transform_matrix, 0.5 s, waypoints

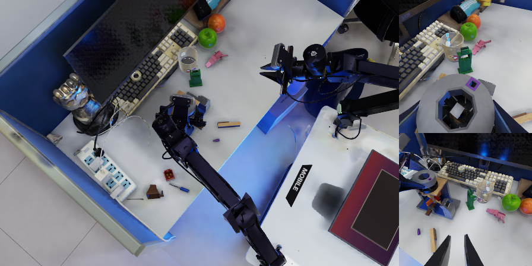R 341 -204 284, 84 27 -47, 30 -95 -1, 15. L 526 -1 183, 30 -81 -50, -94 -34 -1, 76. Camera 269 337 1332, 14 -23 -96, -86 -50 0
right matrix: 0.449 0.297 0.843 0.341 0.129 -0.955 0.268 -0.204 0.884 -0.011 -0.467 0.284; gripper: 0.015
left matrix: 0.163 -0.939 0.304 0.526 -0.468 -0.345 -0.814 -0.001 0.868 -0.009 -0.496 0.183; gripper: 0.076

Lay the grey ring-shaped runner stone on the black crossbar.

right matrix: 0.449 0.298 0.842 0.341 0.130 -0.955 0.268 -0.204 0.884 -0.011 -0.468 0.284; gripper: 0.016
left matrix: 0.184 -0.939 0.291 0.524 -0.474 -0.344 -0.810 0.001 0.861 0.011 -0.509 0.168; gripper: 0.061
